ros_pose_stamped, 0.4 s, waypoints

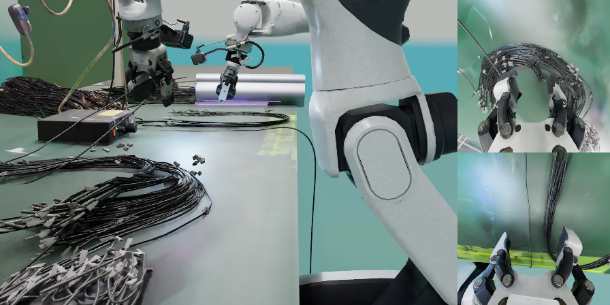R 283 -369 93, 30 4 -95, 0 -100 -4, 92. L 391 171 156, -9 -31 -95, -83 54 -10, 53. Camera 194 1339 292, 4 -98 -21, -100 -4 0
right_pose: {position: {x: 0.2827, y: -0.3693, z: 0.0926}, orientation: {x: -0.988, y: 0.001, z: -0.152, w: 0.019}}
right_gripper: {position: 0.0925}
left_pose: {position: {x: 0.3912, y: 0.1711, z: 0.1556}, orientation: {x: 0.464, y: -0.870, z: 0.117, w: 0.115}}
left_gripper: {position: 0.0528}

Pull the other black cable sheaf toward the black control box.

right_pose: {position: {x: 0.2503, y: -0.3991, z: 0.0819}, orientation: {x: -0.994, y: 0.009, z: -0.108, w: 0.001}}
right_gripper: {position: 0.0982}
left_gripper: {position: 0.0537}
